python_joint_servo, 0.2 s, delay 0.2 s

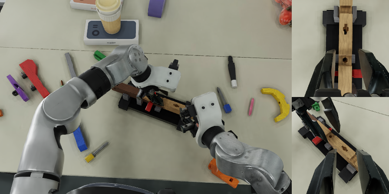R joints -23 -58 11 -39 89 52 -31, 293 -85 129, 71 46 -53, 53 -85 -4, 22. L joints -90 24 -86 49 -43 7 -68, 334 -29 82, -13 -54 -83, -97 23 0, 28. Camera 62 -18 683, 41 6 -91, 14 -99 0
right.servo_j([-0.398, -1.008, 0.189, -0.673, 1.557, 0.913, -0.546])
right.gripper.move(0.022)
left.servo_j([-1.575, 0.419, -1.502, 0.854, -0.745, 0.125, -1.180])
left.gripper.move(0.028)

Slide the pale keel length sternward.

right.servo_j([-0.558, -1.149, 0.181, -0.436, 1.502, 1.044, -0.083])
right.gripper.move(0.023)
left.servo_j([-1.586, 0.378, -1.518, 0.907, -0.723, 0.119, -1.196])
left.gripper.move(0.029)
